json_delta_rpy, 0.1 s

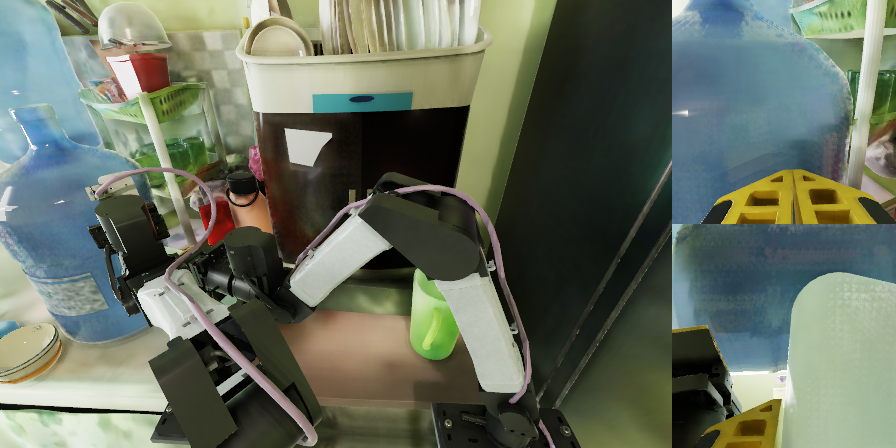R 170 322 214, 39 92 -2, 0 -2 -100, 8. L 208 436 305, 73 67 13, 67 -74 1, 0. Camera -259 1 559, 85 8 -52, 7 -100 -3

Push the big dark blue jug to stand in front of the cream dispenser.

{"right": {"position": {"x": 1.5, "y": 0.0, "z": 0.2}, "rotation": {"roll": 0.2, "pitch": -0.1, "yaw": -0.3}, "grip": 0.00}, "left": {"position": {"x": 0.1, "y": 0.0, "z": -0.9}, "rotation": {"roll": -0.2, "pitch": 0.2, "yaw": 0.0}}}
